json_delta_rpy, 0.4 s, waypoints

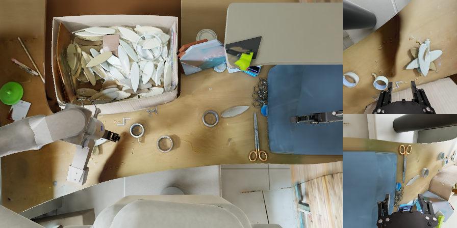R 285 -387 126, 1 58 -81, -4 81 58, 68. L 246 198 74, 1 -5 -100, 30 95 -4, 43. Camera 152 1 988, 17 0 -98, 0 -100 0

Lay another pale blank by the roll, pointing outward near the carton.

{"right": {"grip": 1.00}, "left": {"position": {"x": -17.2, "y": 68.6, "z": -28.2}, "rotation": {"roll": 2.6, "pitch": 1.1, "yaw": 8.7}, "grip": 0.63}}
